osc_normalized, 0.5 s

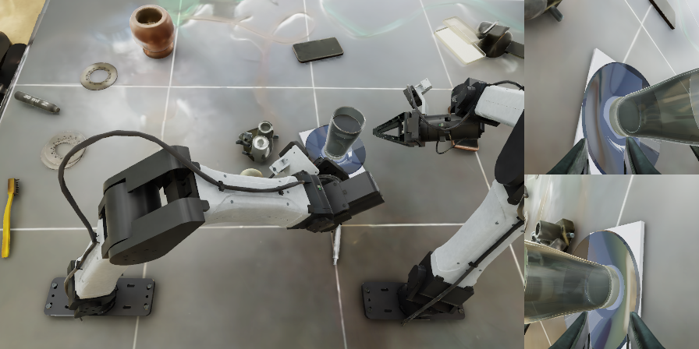R 363 -276 82, 24 82 -53, 32 -58 -75, 25. L 264 -119 90, 83 -10 -55, 39 -60 70, 25. Camera -84 25 720, 46 -4 -89, 1 -100 4

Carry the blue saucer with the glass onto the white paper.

[-0.022, -0.082, 0.107, 0.001, 0.006, 0.000, 0.46, -0.087, 0.020, 0.064, 0.044, 0.010, 0.003, 0.48]
